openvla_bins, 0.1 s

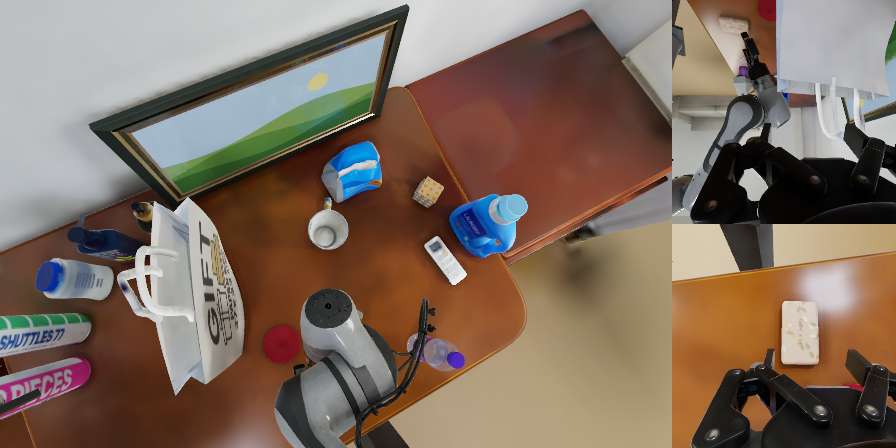R -15 335 777, -1 63 78, -95 23 -21, 86. L -305 227 387, 67 -24 70, -46 -88 13, 88. Camera 904, 12 -21 -97

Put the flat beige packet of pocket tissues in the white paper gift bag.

128 128 128 128 128 128 247 128 128 128 128 128 128 255
